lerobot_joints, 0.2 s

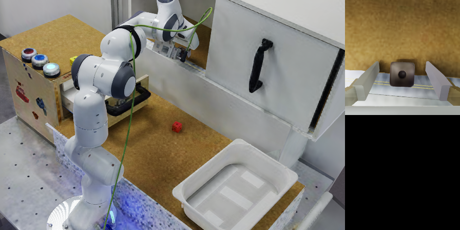R joints 2 1 13 -103 -6 128 57, 645 151 268, 41 4 -91, 10 -99 0, 79. Camera -631 -868 1279, 59 48 -65, 67 -74 5
{"j1.pos": 1.6, "j2.pos": 1.4, "j3.pos": 12.9, "j4.pos": -102.9, "j5.pos": -5.5, "j6.pos": 127.6, "j7.pos": 57.0, "grip.pos": 99}

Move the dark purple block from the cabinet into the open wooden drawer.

{"j1.pos": 1.2, "j2.pos": 0.6, "j3.pos": 13.3, "j4.pos": -103.7, "j5.pos": -5.5, "j6.pos": 127.6, "j7.pos": 57.2, "grip.pos": 100}
